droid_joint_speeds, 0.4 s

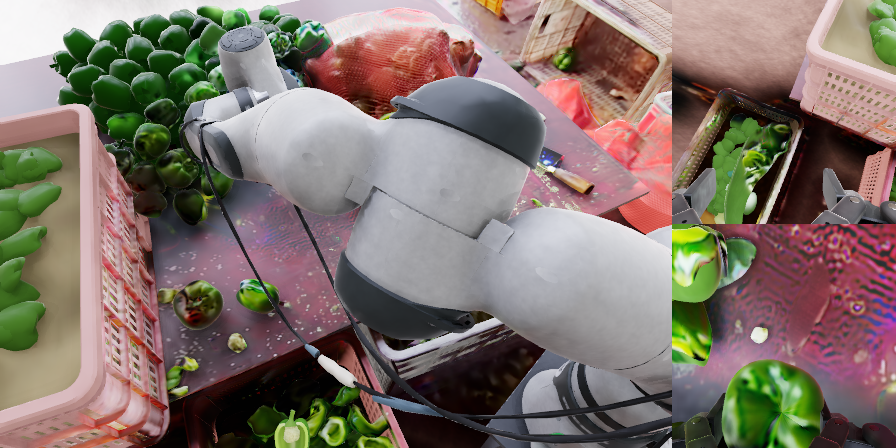R joints 46 58 -52 -91 47 130 149, 710 -360 427, 9 -12 -99, -17 97 -14, 71. L joints 9 -64 4 -164 -1 128 12, 347 447 754, 48 1 -88, -1 -100 -2, 89. Camera 155 -11 1138, 41 -40 -82, -69 -73 1

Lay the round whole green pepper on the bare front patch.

[0.17, -0.16, -0.01, -0.31, 0.02, 0.15, -0.24, 0.65, 0.00, 0.00, 0.00, 0.00, 0.00, 0.00, 0.00, 0.00]
